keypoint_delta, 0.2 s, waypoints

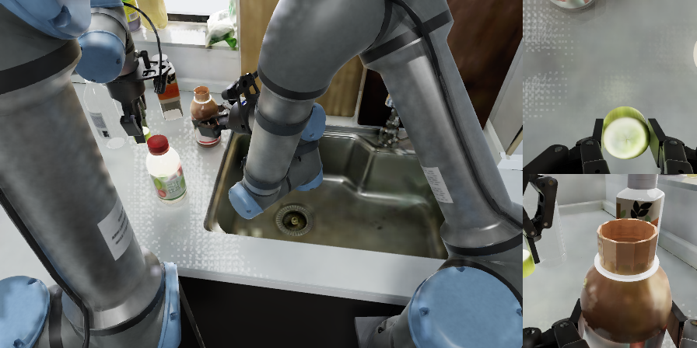R -145 557 711, -78 35 51, 55 0 84, 67. L -286 556 646, 0 100 0, 8 0 -100, 40. Camera 840, -1 74 68, 100 1 0

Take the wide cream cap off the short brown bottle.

R500500500522499533479499467 L489558495498499539503499459
